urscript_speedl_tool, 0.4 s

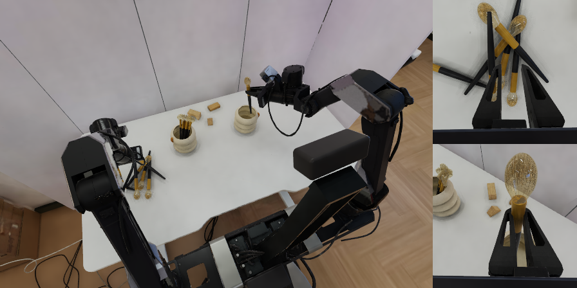R 126 560 617, -78 32 53, 54 -7 84, 13. L -302 688 387, 2 94 35, 97 -10 21, 25. Camera 802, 0 83 55, 100 0 0

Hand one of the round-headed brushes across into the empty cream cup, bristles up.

speedl(in_tool([0.007, 0.027, 0.023, -0.08, -0.04, 0.14]), a=5) # right
rq_move(255) # right
speedl(in_tool([-0.001, -0.028, 0.004, 0.10, 0.10, 0.07]), a=5) # left
rq_move(188) # left
